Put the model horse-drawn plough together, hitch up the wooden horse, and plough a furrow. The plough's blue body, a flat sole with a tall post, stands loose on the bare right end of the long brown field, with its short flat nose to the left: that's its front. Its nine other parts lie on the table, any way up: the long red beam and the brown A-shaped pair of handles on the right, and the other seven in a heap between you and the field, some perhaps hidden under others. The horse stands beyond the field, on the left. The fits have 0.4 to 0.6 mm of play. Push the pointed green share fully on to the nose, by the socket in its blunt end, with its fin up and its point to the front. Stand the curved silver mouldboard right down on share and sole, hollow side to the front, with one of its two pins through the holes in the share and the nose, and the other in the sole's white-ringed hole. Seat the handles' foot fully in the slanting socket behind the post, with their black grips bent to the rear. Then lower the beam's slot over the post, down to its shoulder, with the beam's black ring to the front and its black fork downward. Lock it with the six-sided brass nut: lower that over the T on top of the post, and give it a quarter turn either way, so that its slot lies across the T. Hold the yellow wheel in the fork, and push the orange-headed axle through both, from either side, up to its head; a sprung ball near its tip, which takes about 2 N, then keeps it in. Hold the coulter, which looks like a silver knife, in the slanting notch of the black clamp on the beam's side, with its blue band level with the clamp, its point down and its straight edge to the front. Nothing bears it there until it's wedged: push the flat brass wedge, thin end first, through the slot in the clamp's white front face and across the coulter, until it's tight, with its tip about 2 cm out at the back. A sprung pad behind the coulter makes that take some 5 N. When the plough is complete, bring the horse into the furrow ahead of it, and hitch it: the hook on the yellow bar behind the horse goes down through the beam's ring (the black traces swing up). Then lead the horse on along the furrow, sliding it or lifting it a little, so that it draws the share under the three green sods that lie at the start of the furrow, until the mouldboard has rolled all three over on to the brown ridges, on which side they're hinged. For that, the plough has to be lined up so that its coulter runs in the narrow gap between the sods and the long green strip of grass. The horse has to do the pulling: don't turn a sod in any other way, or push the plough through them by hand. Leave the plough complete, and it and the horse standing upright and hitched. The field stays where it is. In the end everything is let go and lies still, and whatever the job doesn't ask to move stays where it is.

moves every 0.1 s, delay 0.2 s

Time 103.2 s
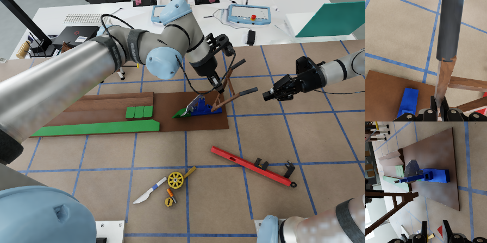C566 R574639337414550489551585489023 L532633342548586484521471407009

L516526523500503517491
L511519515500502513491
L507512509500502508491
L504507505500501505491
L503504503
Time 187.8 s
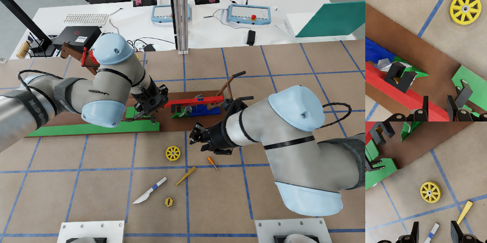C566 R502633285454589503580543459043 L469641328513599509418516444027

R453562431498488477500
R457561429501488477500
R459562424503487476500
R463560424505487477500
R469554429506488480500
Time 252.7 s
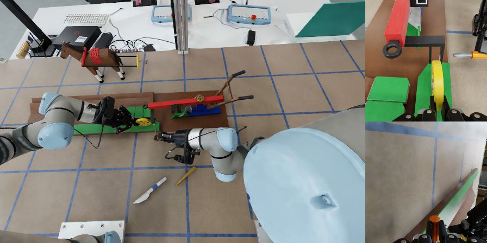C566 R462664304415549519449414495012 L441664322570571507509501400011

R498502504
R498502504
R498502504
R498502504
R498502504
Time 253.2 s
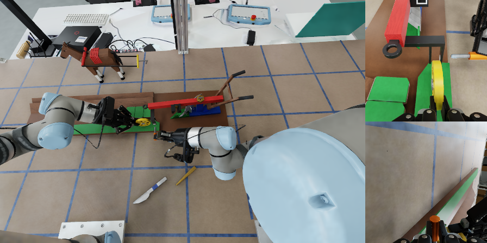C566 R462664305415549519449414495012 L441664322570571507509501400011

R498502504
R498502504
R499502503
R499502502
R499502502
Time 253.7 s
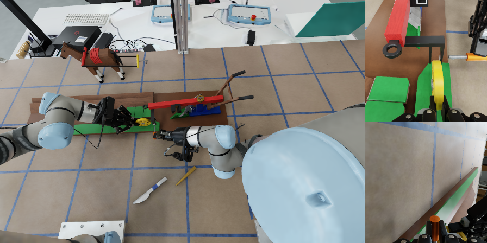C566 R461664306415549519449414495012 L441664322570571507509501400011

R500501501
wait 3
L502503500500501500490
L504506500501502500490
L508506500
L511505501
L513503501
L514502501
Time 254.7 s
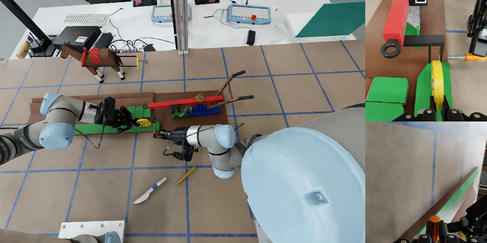C566 R461664306415549518449414496012 L442665322570571507508501400011

L515501501
L515501501
L512501500
L512501500
L511500500
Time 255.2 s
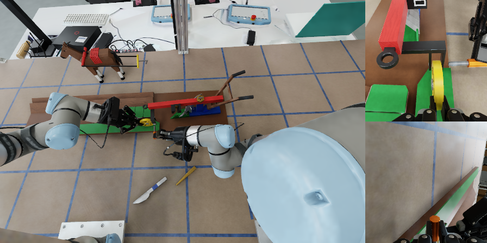C566 R461664307415549518449414496012 L446665322570571506508502400011

L510500500
L508500500
L507500500
L506501500
L506501500
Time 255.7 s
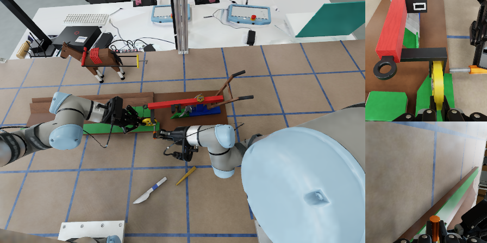C566 R461664307415549519449414496012 L448665323570571506508502400011

L505501500
L505500500
L505500500
L505500500
L506500500
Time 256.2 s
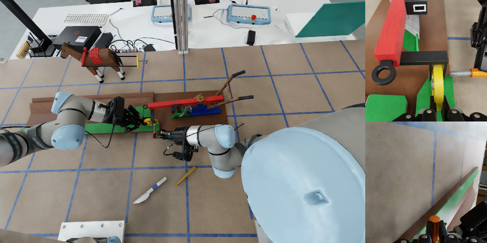C566 R461664307415549518449414496012 L450666323570571506508502400011

L506500500
L506500500
L505500500
L504500500
L504500500
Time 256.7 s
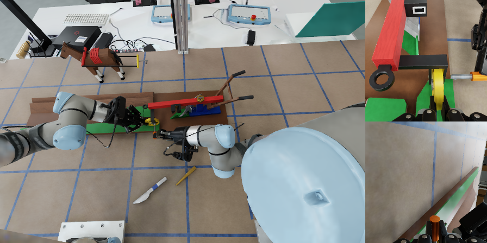C566 R461664307415549518449414496012 L451665323570571506508502400011

L505500500
L505500500
L505500500
L504501500
L504501500
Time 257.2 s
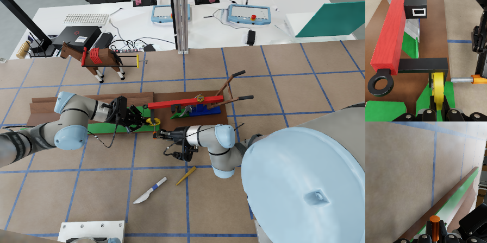C566 R461664307415549518449414496012 L452665323570571506508501400011

L503501500
L503500500
L503500499
L502500499
hold
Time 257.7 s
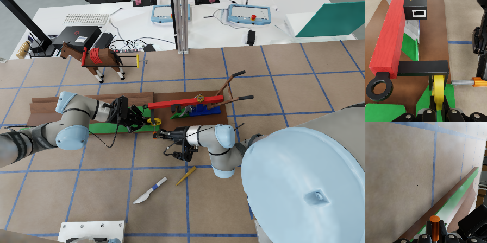C566 R461664307415549518449414496012 L453666323570571506508502400011

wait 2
R499501503500501500490
R498501507499502500490
R498501508
R498501508
R499502506
R499502505
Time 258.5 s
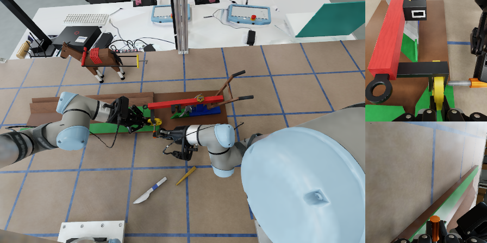C566 R461664308415549519449414496012 L454666323570571506508501400011

R500502504
R500502504
R500502506
R500502508
R500502508
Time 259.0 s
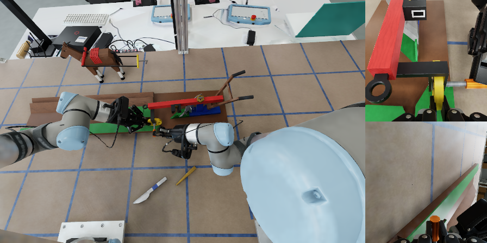C566 R460664309415549520449414497012 L454666323570571506508501400011

R500502509
R500502510
R500500500
R500500500
R501500498
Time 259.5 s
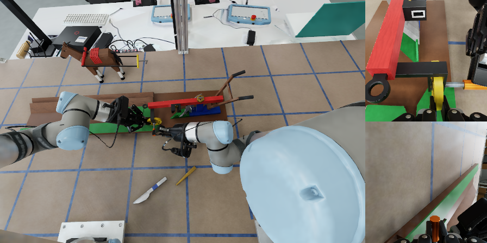C566 R460664310415549519450414497012 L454665323570571507508502400011

hold
hold
hold
hold
hold
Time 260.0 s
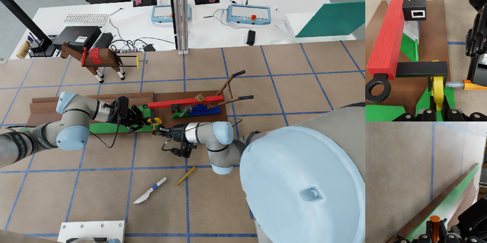C566 R460664310415549519449414497012 L454665323570571506508502400011

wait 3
R500500499
R500500498
R500500497
R500500497
R500500496
R500500496
R500500495
R500501495
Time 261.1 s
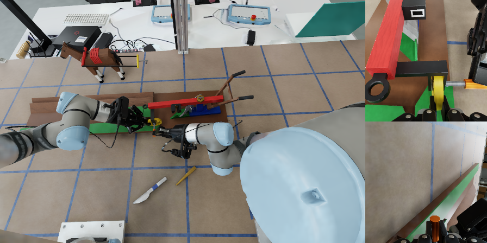C566 R460664309415549520449414497012 L454666323570571506508501400011

R500501496
R500501497
R500501498
hold
hold
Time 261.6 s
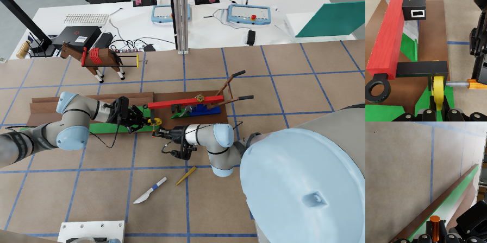C566 R460664308415549520449414497012 L454666323570571506508501400011

hold
hold
hold
L500500501499500500490
L500499501498500500490
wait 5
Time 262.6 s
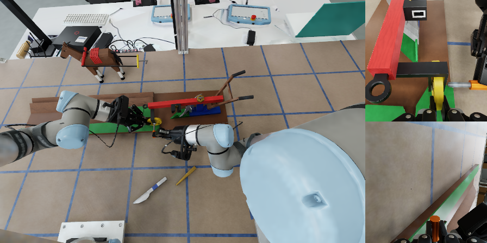C566 R460664308415549520449414497012 L454665323570571505508500400011

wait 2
R501500501499498500490
R502500501497498500490
R502500502498498500490
R502499504
R501498504
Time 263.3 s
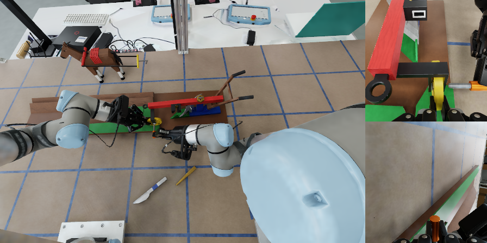C566 R460665308415550518449414498012 L454665323570571505508500400011

R501498505
R500499505
R500499505
R500499507
R500499508
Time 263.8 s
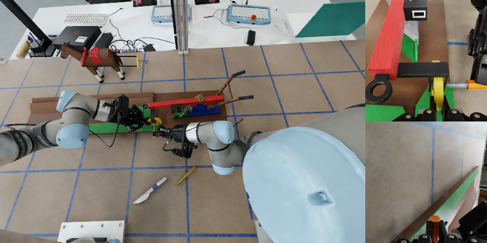C566 R460664309415550517449414498012 L454665323570571505508500400011

R500500507
R500500508
R500501509
R500500509499500500490
R500500509498500499490
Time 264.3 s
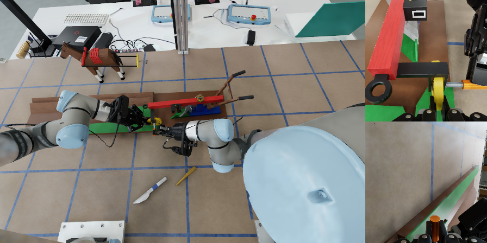C566 R460664311415550517449414498012 L454665323570571505508500400011

R500501508497501499490
R500501507
R500500507499501500490
R501500506
R501499506502501500490
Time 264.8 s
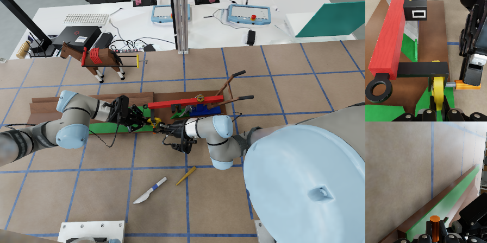C566 R460664313415551516449414500012 L454665323570571505508500400011

R501499506
R501499506
R501500506501499500490
R500500500500500500490
R500500500
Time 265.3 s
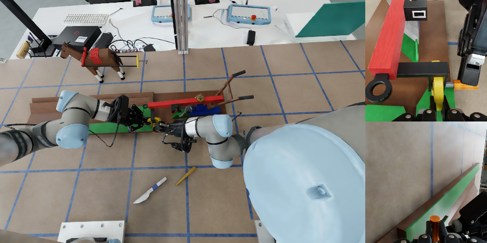C566 R460664314415550516449414499012 L454665323570571505508500400011

hold
hold
R500500501
R500500502
R500500503501500500490
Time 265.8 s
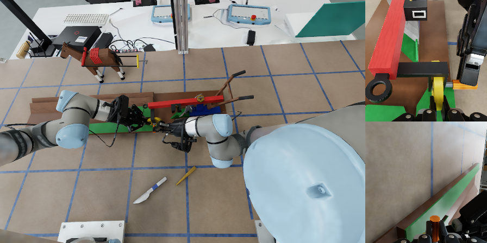C566 R460664314415550516449414499012 L454665323570571505508500400011

R500500504
R500500505
R500501506
R501501506 L500501498
R502501507502500500490 L501501498
R503500507 L501501497
R504500507 L501501497
R504500508502500500490 L501501497
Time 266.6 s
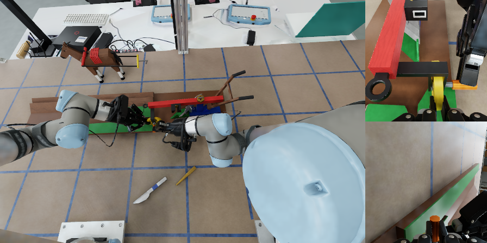C566 R459664314415550515449414499012 L453665324570571506508500400011

R504500507501498500490 L501501497
R502500505
R501500506
R500500506
R500500505
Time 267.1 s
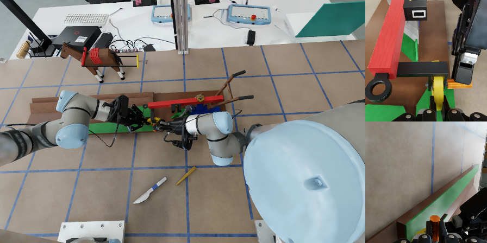C566 R460664316414550515449414497012 L454665323570571505508500400011

R501500504
R501500503
R501500502
R501500502
R501500502
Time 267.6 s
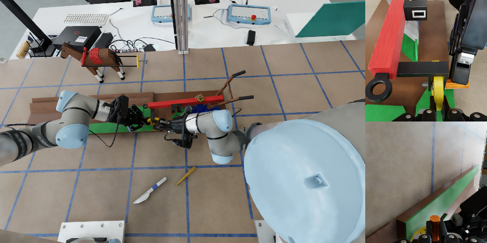C566 R460664317414550514449414496012 L454665323570571505508500400011

R501500502
R501500502
R501500502 L500501499500500500514
R501500502 L500501499500500500514
R501500502 L500501499500500500514
R501500502 L500500499500500500514
L500500500500500500507
hold
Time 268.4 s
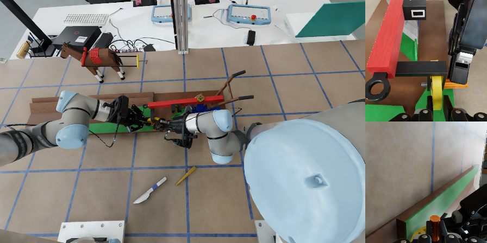C566 R460664317414550514449414496012 L454665323570571505508500400021

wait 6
L485485499
L471471498
L471472499
L477477499
L486486500
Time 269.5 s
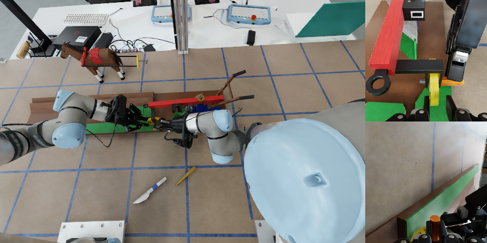C566 R460664317414550515449414496012 L452664323571571505507500400025

L492492500
L496496500
L498498500
hold
hold
